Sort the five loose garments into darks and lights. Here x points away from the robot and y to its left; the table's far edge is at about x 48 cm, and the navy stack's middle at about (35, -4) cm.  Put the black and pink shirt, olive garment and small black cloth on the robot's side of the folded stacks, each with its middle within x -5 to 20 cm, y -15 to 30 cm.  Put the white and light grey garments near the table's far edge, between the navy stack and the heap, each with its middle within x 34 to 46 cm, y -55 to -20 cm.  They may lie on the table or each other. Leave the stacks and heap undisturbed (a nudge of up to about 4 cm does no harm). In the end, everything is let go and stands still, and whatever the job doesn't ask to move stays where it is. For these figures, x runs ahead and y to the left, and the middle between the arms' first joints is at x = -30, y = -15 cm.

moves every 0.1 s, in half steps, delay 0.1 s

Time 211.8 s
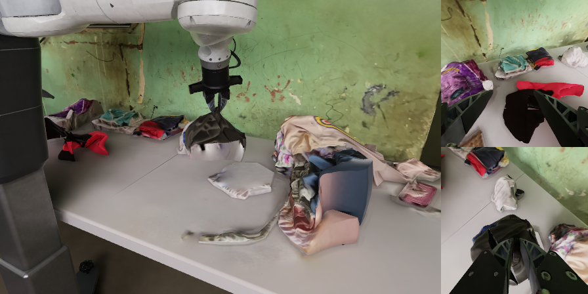C524 R501563453501591541596487527010e503491349 L339565519559558556568502427080e321558413

hold
hold
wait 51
R479496497500498500491
R459494497500496500491
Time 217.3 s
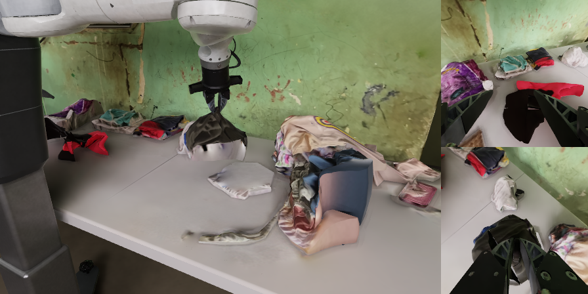C524 R500563453501591541596487527010e503491350 L339565519559558556568502427080e321558413

R424490497500490500491
R404488496498488498491
R386488499498486498491
R384480507501484496491
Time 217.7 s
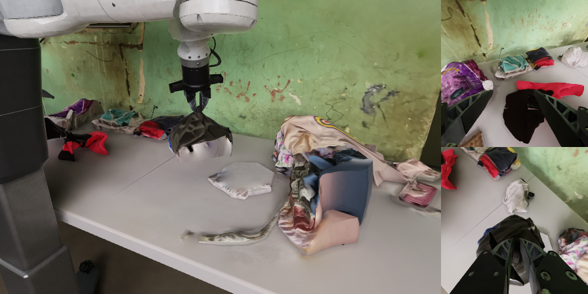C524 R484562451499592540594487531010e503490352 L339565519559558556568502427080e321558413

R383480516503484495491
R379492514500486498491
R377500519500490498491
R376504521500492500491
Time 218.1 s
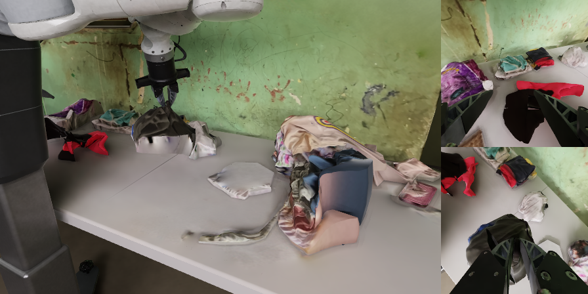C524 R462559455498591541592485537010e505486366 L339565519559558556568502427080e321558413

R377508527498492500491
R380510532498492498491e466466650
R381516538498492498491e450474650
R385518542500494498491
